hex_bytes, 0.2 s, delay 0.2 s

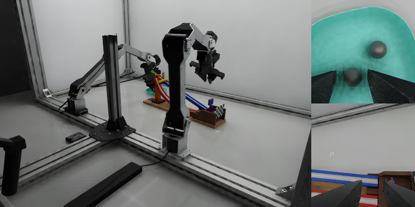R 243 293 1053, 26 79 56, 75 21 -63, 27. L -9 479 1498, 23 95 20, 65 1 -76, 39. Camera 500, 0 36 93, 100 0 0

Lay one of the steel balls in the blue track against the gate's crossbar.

800800800800800800B36800800800806808804EA9
